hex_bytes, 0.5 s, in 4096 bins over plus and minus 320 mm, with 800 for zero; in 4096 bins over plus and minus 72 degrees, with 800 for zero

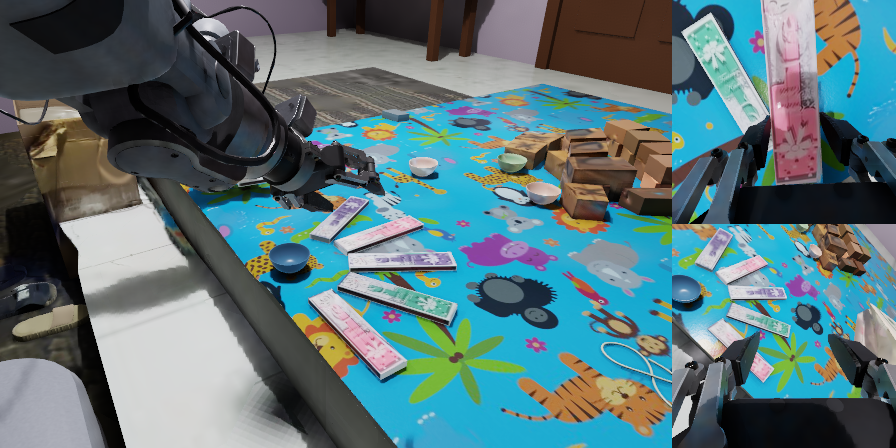R 23 262 522, 53 61 58, 84 -45 -29, 72. L -208 456 1113, 22 98 0, -4 0 -100, 48. Camera 530, 0 49 87, 100 0 0

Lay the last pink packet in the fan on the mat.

8008008008008008004697DE9C2827743804B0EF4E
